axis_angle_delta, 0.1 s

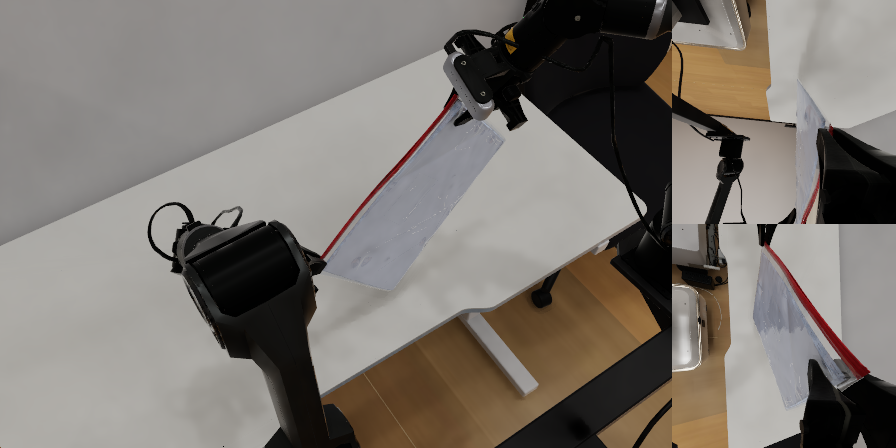R 272 -102 388, 33 31 -89, 94 -5 34, 20. L 253 155 228, -3 -72 -70, 99 5 -10, 6. Camera -210 408 1064, 49 -31 -81, -54 -84 0

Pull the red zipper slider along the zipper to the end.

right position: 0.2 -0.4 -0.1; rotation: -0.25 0.03 -0.97 1.4; gripper: 0.0
left position: -0.4 1.5 -1.2; rotation: 0.16 0.78 0.61 3.1; gripper: 0.0
